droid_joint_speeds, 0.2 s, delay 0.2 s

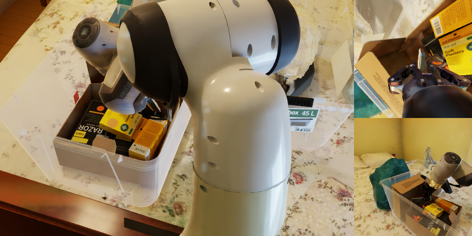R joints 28 22 14 -120 -60 148 31, 510 387 149, 49 -8 -87, -74 47 -47, 33. Camera -208 9 936, 62 23 -75, 36 -93 0

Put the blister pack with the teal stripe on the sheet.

[-0.02, 0.04, 0.00, 0.02, 0.00, 0.00, -0.01, 0.63]
